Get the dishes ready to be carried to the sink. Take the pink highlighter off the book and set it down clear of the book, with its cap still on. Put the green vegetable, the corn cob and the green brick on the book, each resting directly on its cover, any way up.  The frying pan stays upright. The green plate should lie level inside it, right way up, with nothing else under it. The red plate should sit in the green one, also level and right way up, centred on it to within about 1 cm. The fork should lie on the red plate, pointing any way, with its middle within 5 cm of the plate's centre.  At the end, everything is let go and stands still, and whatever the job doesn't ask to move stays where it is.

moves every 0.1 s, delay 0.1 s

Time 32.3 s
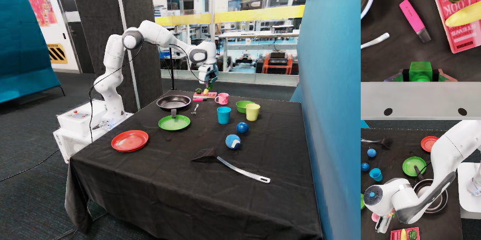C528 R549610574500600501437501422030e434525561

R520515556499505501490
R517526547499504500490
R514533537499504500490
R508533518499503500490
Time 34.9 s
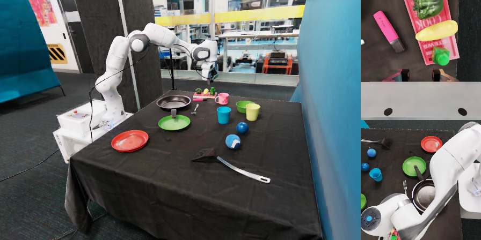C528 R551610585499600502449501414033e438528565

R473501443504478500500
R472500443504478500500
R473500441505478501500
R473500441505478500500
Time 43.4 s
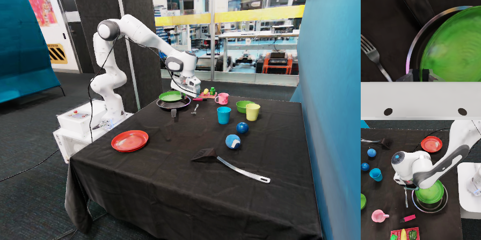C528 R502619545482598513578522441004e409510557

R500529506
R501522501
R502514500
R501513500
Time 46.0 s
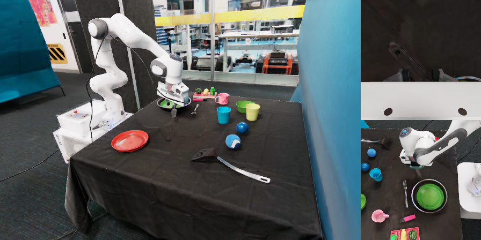C528 R481616508483598513578521441032e401508555

R472500440
R472500439
R472500439
R472500439
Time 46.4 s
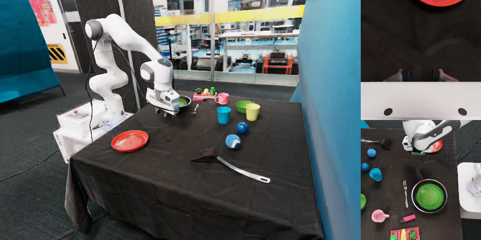C528 R468616483483598513578521441032e400509549

R472501440
R472503440
R472504440
R475509446
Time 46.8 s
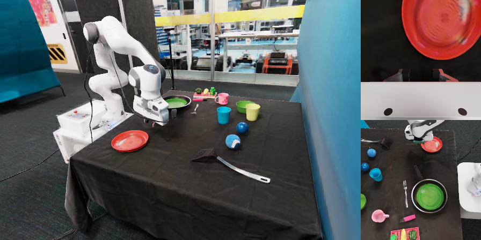C528 R455617459483598513578521441032e402512539

R479513453
R488516472
R494516484
R499508496
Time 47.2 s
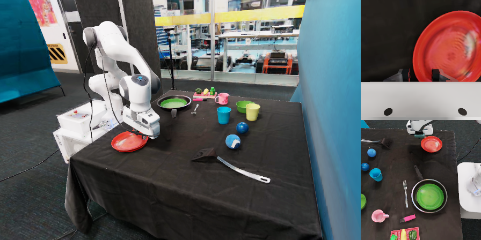C528 R447623443483598513578522441032e405517529

R500502498
R499498499
hold
hold
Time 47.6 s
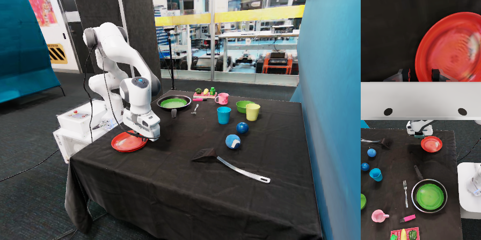C528 R447625442483598513578521441032e405518528

hold
R499508500
R499516500
R500521499
R500519498
R500513499
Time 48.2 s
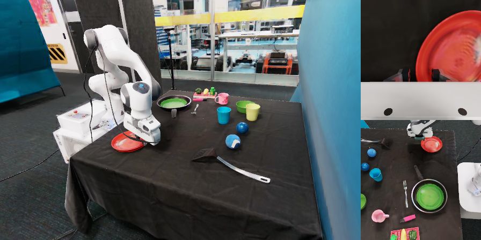C528 R447631442483598513578522441032e406520526

R500512499
R500507499500501500468
R501503499500501500468
R501499499500500500482
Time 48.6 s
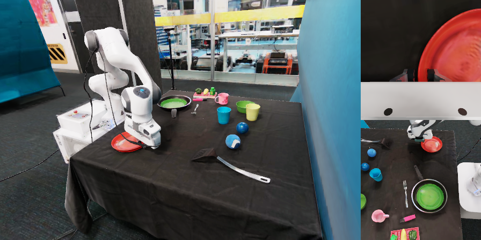C528 R447635442483598513577522441011e407521524

hold
hold
hold
R500492500
R500483500
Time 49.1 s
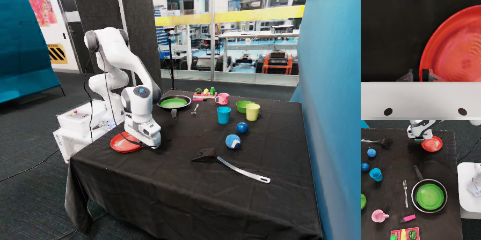C528 R447634442483598513578522441004e407521525

R500472500
R500468501
R500475501
R500483500
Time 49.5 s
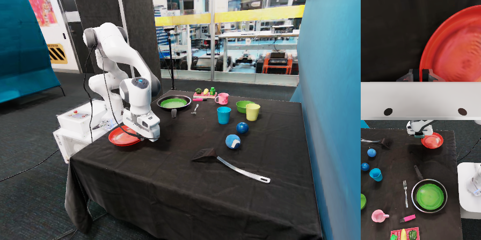C528 R447624442483598513578522441004e405518528

R500493500
R500498500
hold
hold
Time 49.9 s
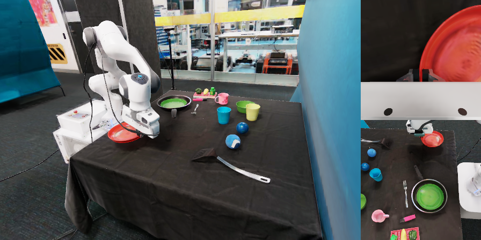C528 R447621442482598513578522441004e404517530

R503491506
R506483513
R515480533
R521484547
R527492559
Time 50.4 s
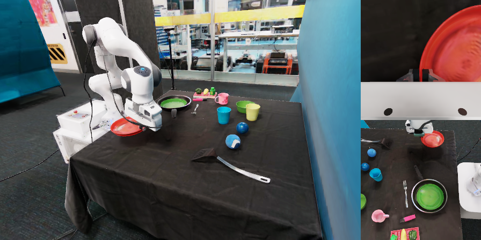C528 R451615450482598514578522441004e403514535

R528495559
R528498560
R529500561
R529500561
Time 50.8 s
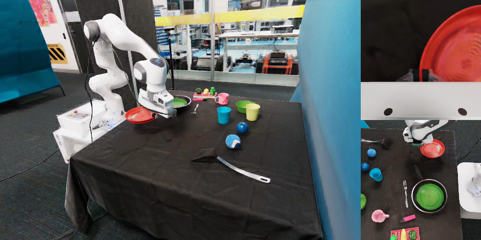C528 R464612475482597514578522441004e400510547

R529500560
R528501560
R528501560
R529500561
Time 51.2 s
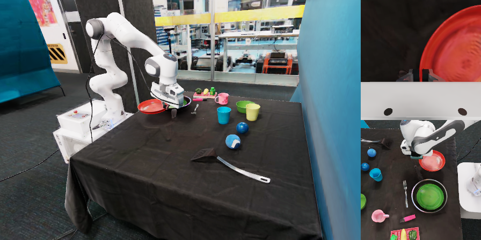C528 R477613500482597513578522441004e399508555

R529500560
R529502560
R529504559
R530511559
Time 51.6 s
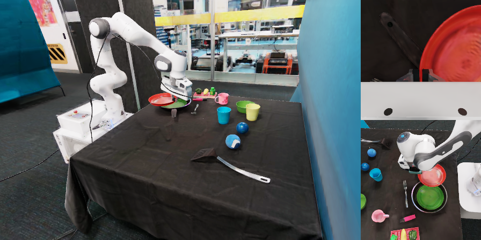C528 R489613525482598513578522441004e401508559

R530516558
R524527545
R518532533
R509530513
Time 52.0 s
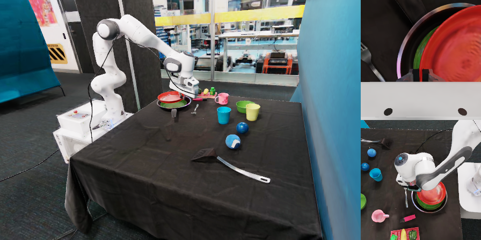C528 R500621547482597513578522441004e408510559

R505524504
R501516499
R500515499
R500509500500500499514
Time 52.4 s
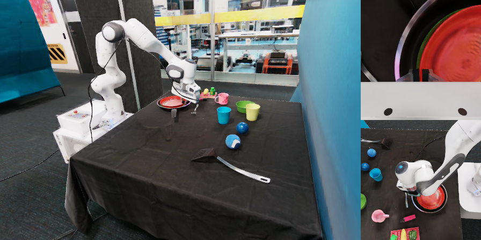C528 R502630549482597514578522441004e414512556

R501503500500500499508
hold
hold
hold
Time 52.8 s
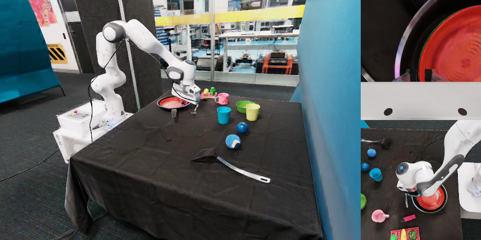C528 R502631549483598513578522441011e414512556

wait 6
R501490499499499500500
R501480499499498499500
R516475492498489497500
R530478486497481494500
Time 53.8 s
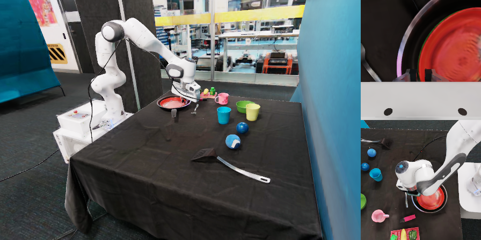C528 R503626548484598512581519444011e413512556

R540494481496480494517
R539505480497481494517
R527513486498485495509
R516514492498490497500
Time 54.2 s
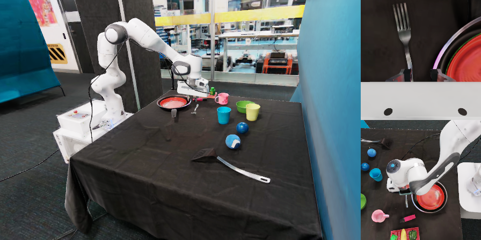C528 R517624541491600504594509468027e418515554

R505508497498495499500
R503502499
hold
hold
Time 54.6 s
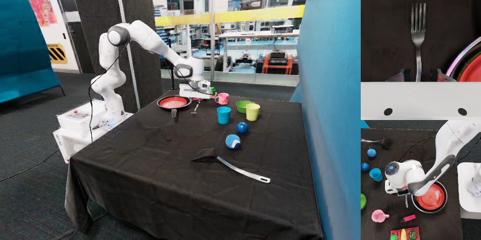C528 R520627540493600502596507475027e421517552

hold
hold
R500509500
R500518500
R500525500
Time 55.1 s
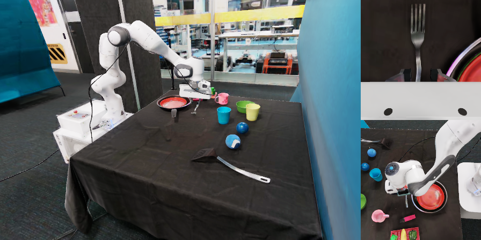C528 R520628540493600502596508474027e422517551

R500523500
R500516500
R501512501
R501507500500500499473
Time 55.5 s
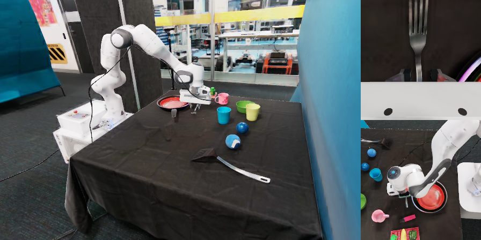C528 R519637540493600502596508474027e425520549

R501503500500500499473
R500500499500500500486
R500500500500500500493
R500500500500500500493
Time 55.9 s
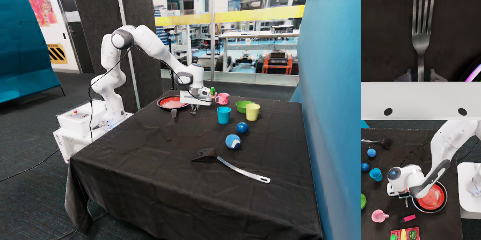C528 R520638540493600502596507474008e426520549

R500500500500500500493
R500492500
R500485500
R500475500
R500472501
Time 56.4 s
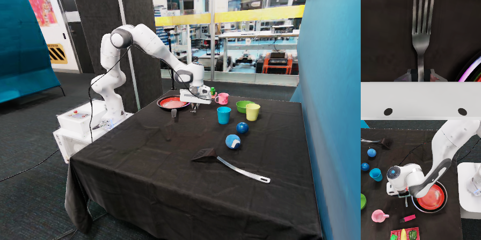C528 R520634540493600501596507474008e425519550

R499477501
R499483501
R499493501
hold
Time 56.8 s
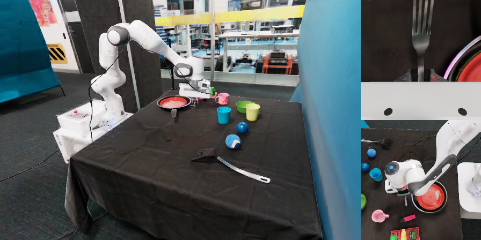C528 R520626540493600501596507474008e421516552

hold
hold
hold
R494494504501502499493
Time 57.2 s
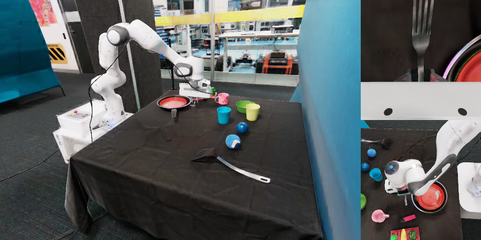C528 R520625540493600502596507474008e420516553

R487487508501505499493
R469485518502508499493
R456488526502510499493
R445497532503512498493
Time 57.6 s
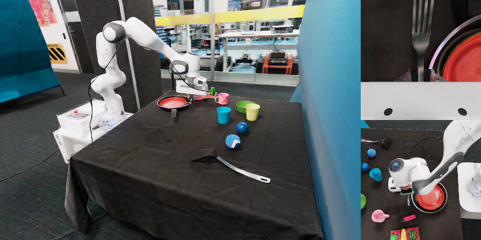C528 R512621545494600505594508466008e412512557

R444499533503513497493
R447507532503513498493
R452512529503512498493
R470521518502509498493
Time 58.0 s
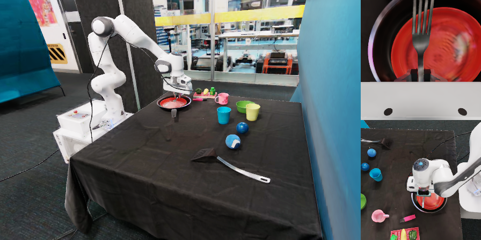C528 R490622559497599510586508450008e396506568

R483524509501507498493
R497521503501504499493
R500516501
R502507501500500499523
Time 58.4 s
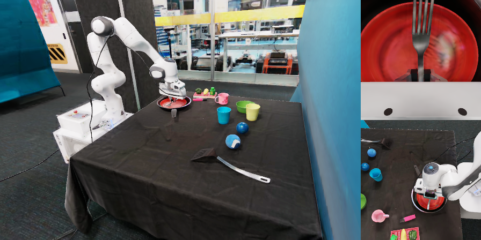C528 R484631563499599512582508443008e394506570

R501501500500500499523
R500499500499500500517
hold
hold
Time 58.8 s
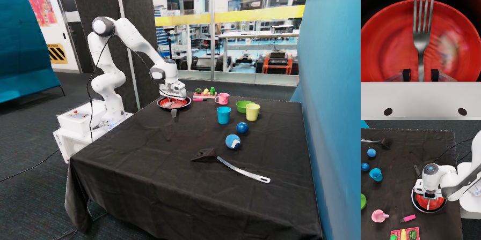C528 R484632563500599512582507443030e396506569

hold
hold
hold
hold
hold
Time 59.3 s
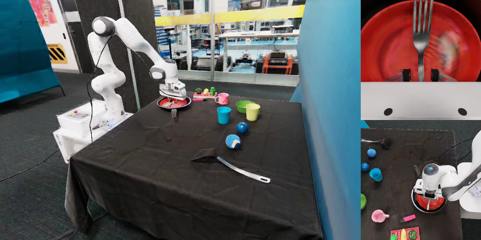C528 R484632563500599512582507443030e395506569

hold
R500490500500500500540
R500480500500500500540
R500463500501500500537
R500455501501500500517
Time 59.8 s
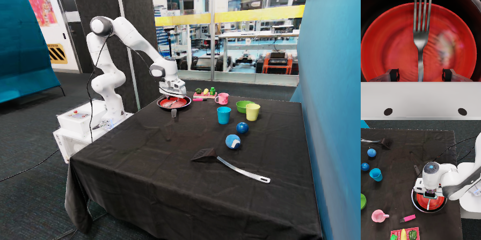C528 R484626562500599511582507443069e391506571

R500453501501499500506
R500456501
R500469500
R500478499
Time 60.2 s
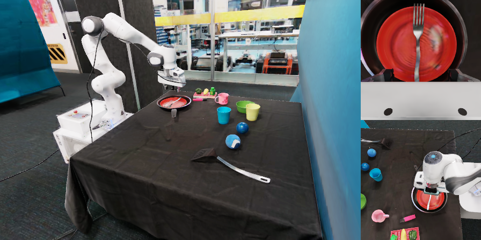C528 R484608563500599511582507444080e379506576

R500492500
R500498500
hold
hold
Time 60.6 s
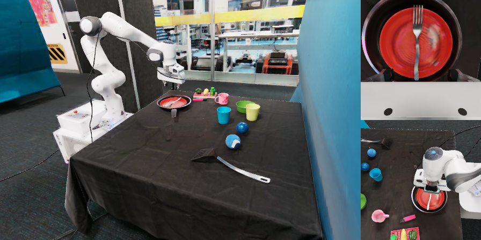C528 R484604563500599512582507444080e376506577

hold
hold
hold
hold
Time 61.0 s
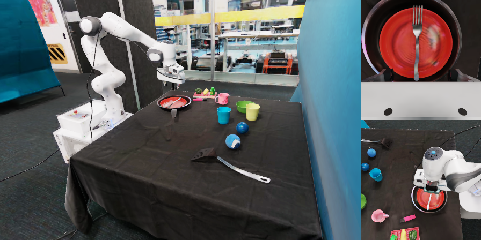C528 R484604563499599512582507444080e376506577

hold
hold
hold
hold
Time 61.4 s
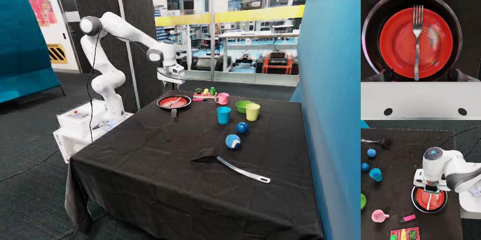C528 R484604563500599512582507444080e377506577

hold
hold
hold
hold
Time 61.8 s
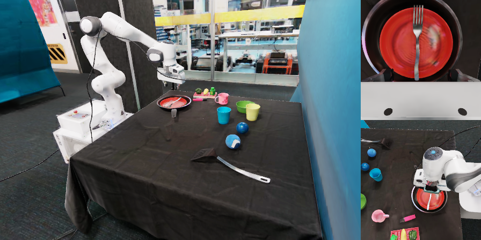C528 R484604563500599512582507444080e377506577

done
